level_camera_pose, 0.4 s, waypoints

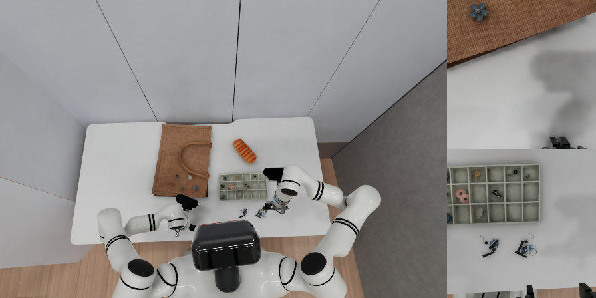R 208 1122 153, 1 99 -11, 100 0 4, 59. L -167 1295 101, 0 100 0, 93 0 -36, 5. Camera 1303, 0 94 35, 100 0 0
R552781288501599489600500504059 L458824275500600500593500464005

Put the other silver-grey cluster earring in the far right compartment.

L467810280507599508591497460000
